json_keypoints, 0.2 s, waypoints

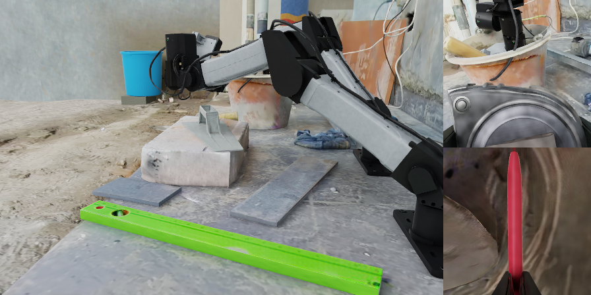R 266 -653 69, -8 -27 -96, -41 -87 28, 7. L 411 -274 214, -40 -92 -1, -90 39 -17, 67. Camera 247 797 305, 14 -95 -27, -99 -14 0
{"right": {"points": [275.1, -620.8, 184.3, 271.6, -641.3, 65.3, 260.4, -665.1, 72.9]}, "left": {"points": [459.3, -163.9, 215.6, 372.1, -256.7, 206.7, 450.9, -291.1, 221.5]}}

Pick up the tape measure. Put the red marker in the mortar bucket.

{"right": {"points": [271.0, -623.5, 188.1, 266.1, -648.4, 70.4, 258.1, -665.8, 76.1]}, "left": {"points": [455.1, -164.6, 229.0, 384.1, -264.0, 223.3, 425.8, -283.2, 232.9]}}
